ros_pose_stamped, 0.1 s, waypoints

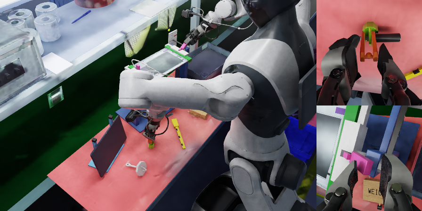R 467 -148 339, 54 41 -74, 24 -91 -33, 27. L 328 262 85, 17 5 -98, 30 -96 0, 21. Camera -311 890 1140, 49 -52 -69, -73 -69 0
right_pose: {position: {x: 0.4671, y: -0.1480, z: 0.3390}, orientation: {x: -0.929, y: -0.065, z: -0.303, w: 0.200}}
right_gripper: {position: 0.0272}
left_pose: {position: {x: 0.3275, y: 0.2624, z: 0.0855}, orientation: {x: -0.985, y: -0.149, z: -0.090, w: 0.013}}
left_gripper: {position: 0.0206}

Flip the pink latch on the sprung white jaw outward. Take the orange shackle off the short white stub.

right_pose: {position: {x: 0.4668, y: -0.1498, z: 0.3371}, orientation: {x: -0.930, y: -0.061, z: -0.302, w: 0.198}}
right_gripper: {position: 0.0256}
left_pose: {position: {x: 0.3265, y: 0.2632, z: 0.0799}, orientation: {x: -0.985, y: -0.146, z: -0.091, w: 0.013}}
left_gripper: {position: 0.0052}
